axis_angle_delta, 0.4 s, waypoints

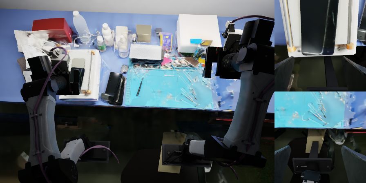R 273 -282 304, 46 2 -89, -1 -100 -2, 87. L 247 304 174, 54 0 -84, -1 -100 0, 81. Camera -26 -1 872, 36 1 -93, 4 -100 0

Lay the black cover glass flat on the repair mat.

right position: 0.0 0.0 0.0
left position: -0.6 0.1 -1.7; rotation: -0.07 -0.98 -0.18 10.3; gripper: 8.0
